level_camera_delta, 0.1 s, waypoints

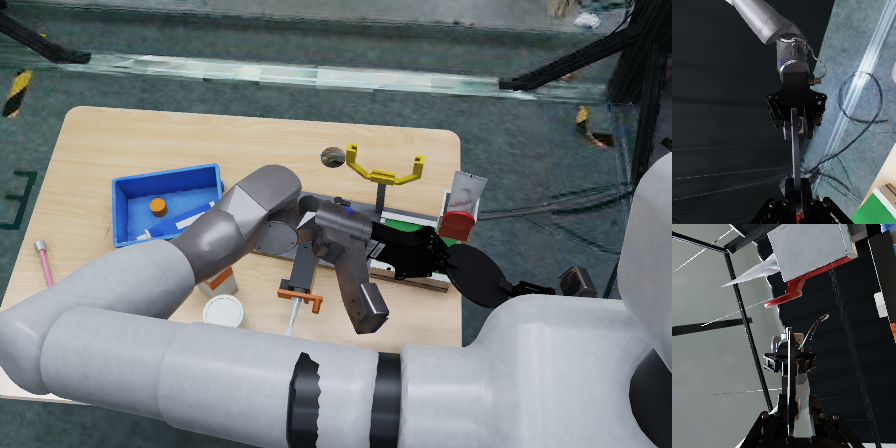R 232 913 405, -86 -37 35, -47 84 -26, 19. L 157 871 428, 88 46 -7, -46 85 -26, 5. Camera 1115, 0 87 49, 100 0 0

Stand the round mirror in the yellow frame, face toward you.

R500499502500500499503 L498502500500500501495
